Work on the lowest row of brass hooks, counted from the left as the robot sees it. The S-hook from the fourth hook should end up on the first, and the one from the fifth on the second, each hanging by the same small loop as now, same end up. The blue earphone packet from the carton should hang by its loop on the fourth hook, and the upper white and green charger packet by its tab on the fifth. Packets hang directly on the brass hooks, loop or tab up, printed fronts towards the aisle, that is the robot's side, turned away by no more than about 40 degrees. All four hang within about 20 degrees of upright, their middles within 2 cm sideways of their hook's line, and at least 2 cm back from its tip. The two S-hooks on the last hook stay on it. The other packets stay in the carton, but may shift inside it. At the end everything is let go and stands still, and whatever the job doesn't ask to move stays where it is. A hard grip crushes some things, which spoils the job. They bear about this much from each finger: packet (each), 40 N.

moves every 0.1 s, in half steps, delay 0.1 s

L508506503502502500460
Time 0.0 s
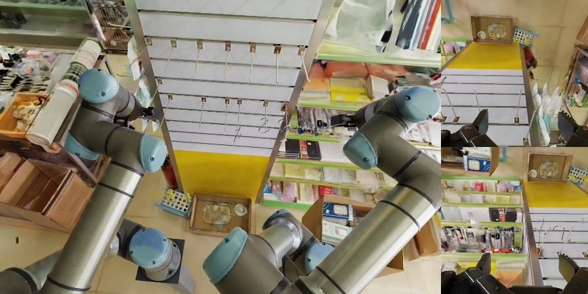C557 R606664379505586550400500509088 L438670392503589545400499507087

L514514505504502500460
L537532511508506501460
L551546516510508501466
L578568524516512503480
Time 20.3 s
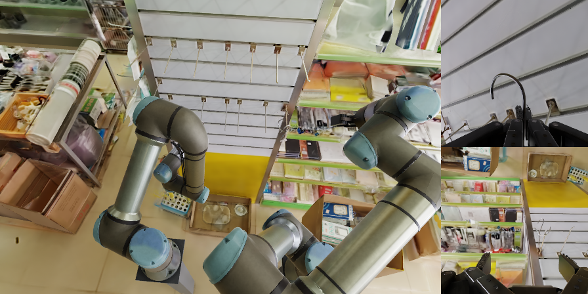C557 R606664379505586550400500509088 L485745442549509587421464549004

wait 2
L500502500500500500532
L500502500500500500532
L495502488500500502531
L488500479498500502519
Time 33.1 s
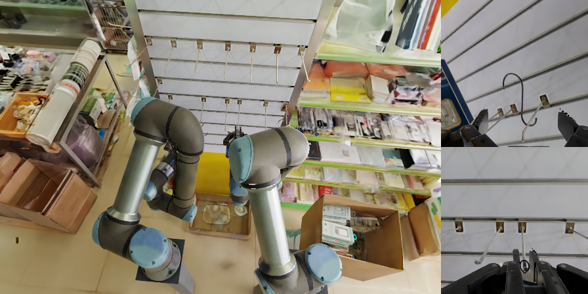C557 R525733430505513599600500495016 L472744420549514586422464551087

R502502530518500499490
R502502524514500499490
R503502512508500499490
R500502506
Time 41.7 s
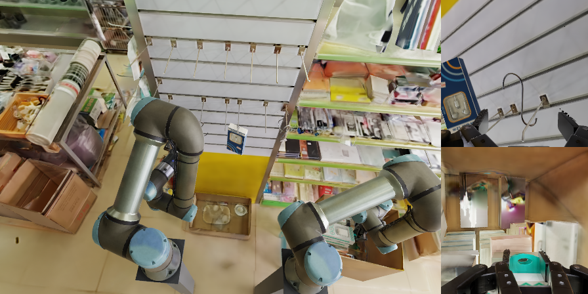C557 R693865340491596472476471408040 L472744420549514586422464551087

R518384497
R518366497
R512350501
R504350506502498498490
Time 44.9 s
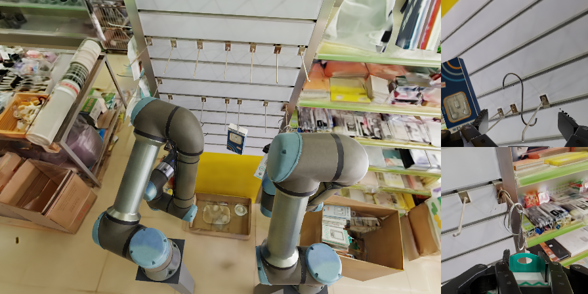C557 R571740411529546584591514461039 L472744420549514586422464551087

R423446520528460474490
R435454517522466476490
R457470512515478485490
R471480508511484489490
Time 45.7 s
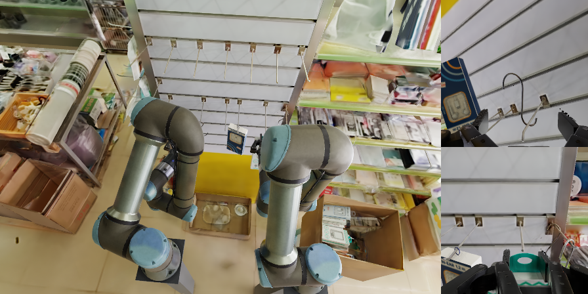C557 R555729415510524597599500490039 L472744420549514586422464551087

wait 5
R501500510
R502498520
R503500534
R505500538504500498490
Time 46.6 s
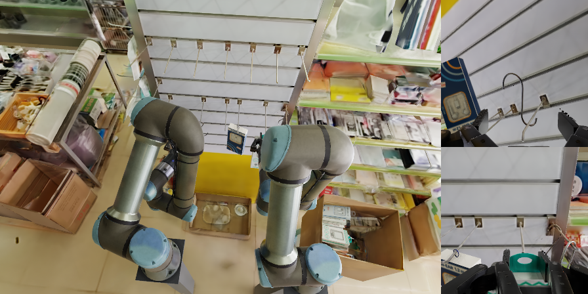C557 R555728417509524597600501490039 L472744420549514586422464551087

R505508534506500498490
R506512528510500499490
R504516524510500499490
R506514526510500499490
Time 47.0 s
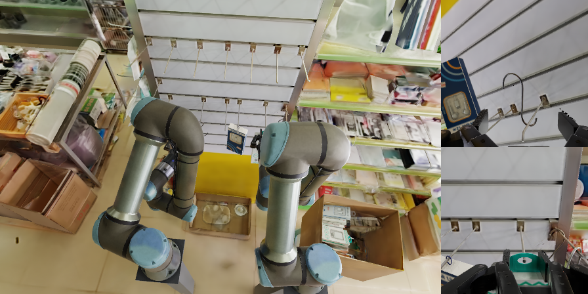C557 R556730423510520597600500490039 L472744420549514586422464551087

R504512526512500499490
R504508530514500499490
R505506532518500499490
R505504534518500497490
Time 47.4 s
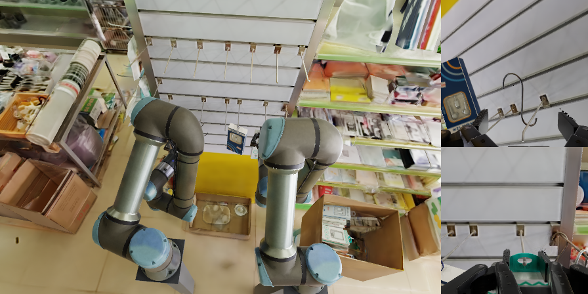C557 R557731428510512599600500490039 L472744420549514586422464551087

R504504528516500499490
R502502522512500499490
R503502512506500500490
R502502506
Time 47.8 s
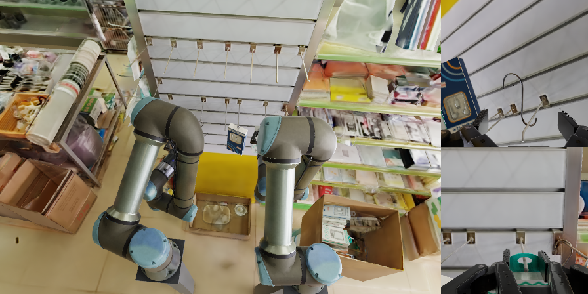C557 R557732432510503599600500490039 L472744420549514586422464551087

hold
hold
hold
R500502500500500500519
R500502500500500500519
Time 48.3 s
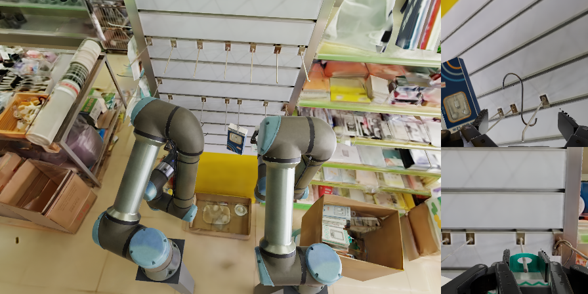C557 R557732433510502600600500490039 L472744420549514586422464551087

R499500490502500500519
R498498480500500500514
R494494448
R492492426
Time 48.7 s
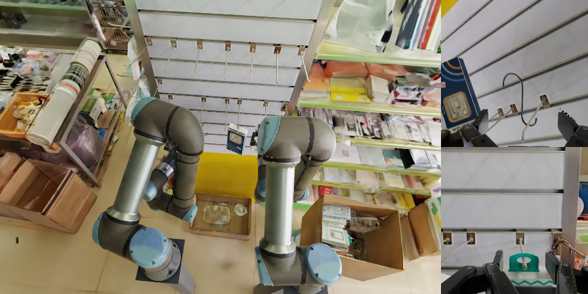C557 R557732430510502600600500490058 L472744420549514586422464551087

R489488413502500500529
R491488414502500500529
R493492434500500500529
R494494454498500500517
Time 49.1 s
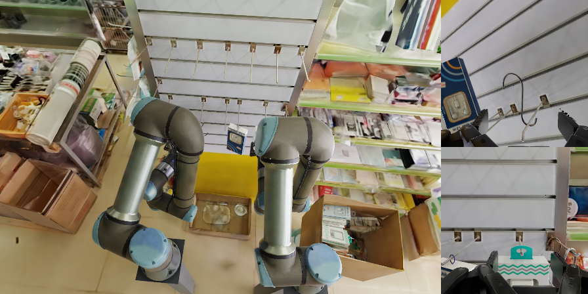C557 R556730416510501600600500490077 L472744420549514586422464551087

R496498480500500500505
R497496490
hold
hold
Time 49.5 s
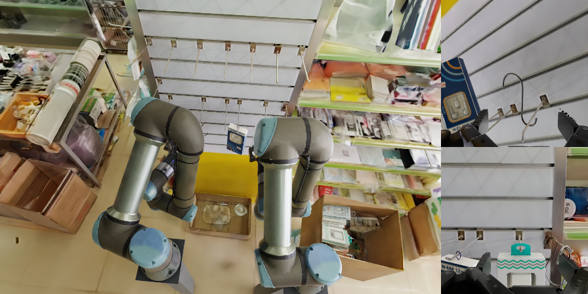C557 R555729412510501600600500490087 L472744420549514586422464551087

hold
hold
hold
hold
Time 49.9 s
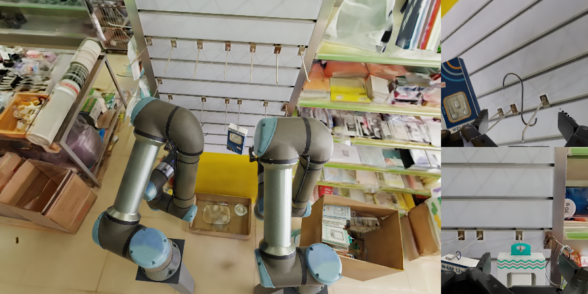C557 R555729412510502600600500490087 L472744420549514586422464551087

hold
hold
hold
hold
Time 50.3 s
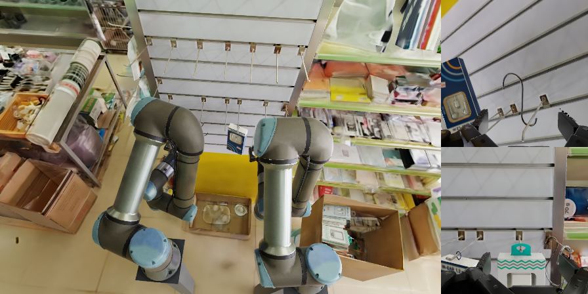C557 R555729412510501600600500490087 L472744420549514586422464551087

hold
hold
hold
hold
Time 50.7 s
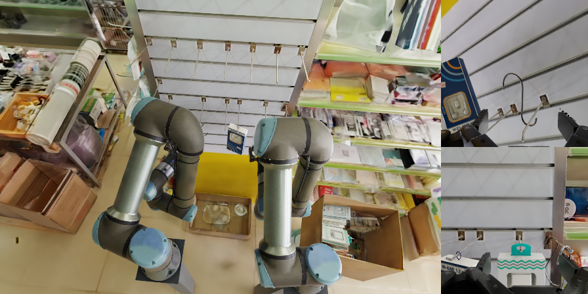C557 R555729412510501600600500490087 L472744420549514586422464551087

done
